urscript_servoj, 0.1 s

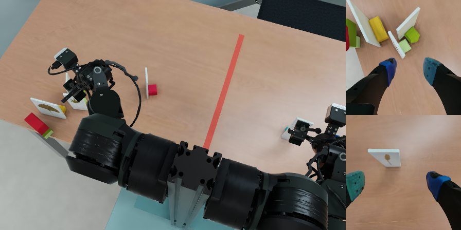R joints -12 33 10 110 35 -5 -58, 292 -271 189, 64 -2 -77, -3 -100 0, 74. L joints -9 -5 -35 97 14 32 76, 230 402 168, 16 55 -82, 94 -34 -4, 32. Camera -108 -5 970, 38 13 -92, 33 -95 0
servoj([-0.2041, 0.5820, 0.1785, 1.9115, 0.6164, -0.0812, -1.0090]) # right
rq_move(58) # right
servoj([-0.1565, -0.0942, -0.6176, 1.6988, 0.2498, 0.5579, 1.3311]) # left
rq_move(169) # left

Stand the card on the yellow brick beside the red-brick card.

servoj([-0.2675, 0.6032, 0.2488, 1.9731, 0.6540, -0.0708, -1.0319]) # right
rq_move(56) # right
servoj([-0.1810, -0.1319, -0.7002, 1.6238, 0.2348, 0.6030, 1.3249]) # left
rq_move(167) # left
